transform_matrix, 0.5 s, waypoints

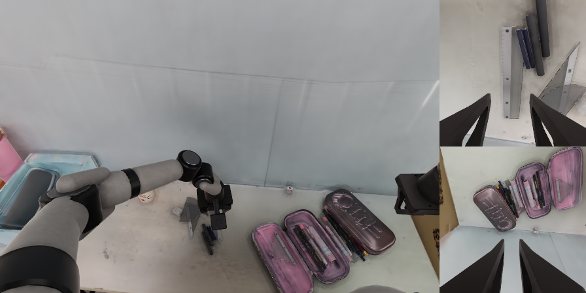R 289 -377 320, 20 1 -98, -1 100 1, 17. L 449 17 51, 0 0 -100, -14 99 0, 46. Camera -4 -13 792, 71 2 -70, 1 -100 -2
right matrix: -0.980 -0.012 0.198 0.289 -0.009 1.000 0.014 -0.377 -0.199 0.012 -0.980 0.320; gripper: 0.017
left matrix: -0.989 -0.145 0.002 0.449 -0.145 0.989 0.002 0.017 -0.002 0.001 -1.000 0.051; gripper: 0.046

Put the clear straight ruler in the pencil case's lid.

right matrix: -0.980 -0.013 0.200 0.289 -0.010 1.000 0.014 -0.377 -0.200 0.011 -0.980 0.320
left matrix: -0.992 -0.125 0.002 0.452 -0.125 0.992 0.001 0.021 -0.002 0.001 -1.000 0.044
